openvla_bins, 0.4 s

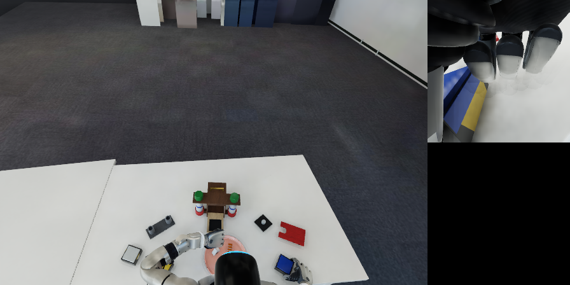R 337 563 1011, -45 38 81, -55 60 -58, 65, tips -20 -56 127, -19 -139 124, -1 -82 78, 13 -84 73, 29 -89 66. L 6 439 1046, -3 41 91, 100 5 0, 25, tips 21 71 133, 19 108 131, 20 80 82, 32 83 75, 44 86 63. Camera 1125, 3 -68 -73

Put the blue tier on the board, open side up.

128 126 126 128 128 128 66 128 128 128 128 128 128 128 128 128 128 128 128 128 128 128 128 128 128 128 128 128 87 128 128 128 128 128 128 128 128 128 128 128 128 128 128 128
